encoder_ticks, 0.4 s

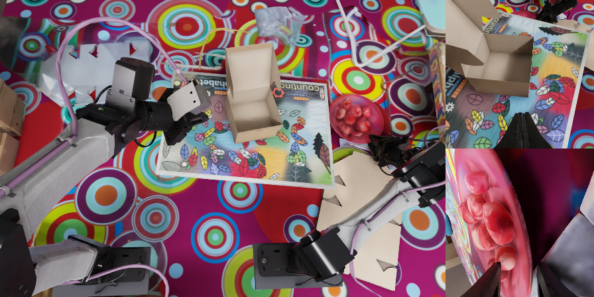R joints -58 175 120 -17 -52 24, 390 -611 30, 77 24 -59, -56 -16 -81, 28. L joints -20 82 49 -13 41 34, 298 -1 376, 25 -80 -54, -95 -31 1, 0. Camera 1 1 944, 37 -7 -93, -3 -100 7
1387,4038,3412,1859,1458,2320,28,1816,2980,2606,1896,2520,2435,0

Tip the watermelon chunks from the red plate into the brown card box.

1362,4034,3395,1834,1462,2279,28,1816,2980,2606,1896,2520,2435,0
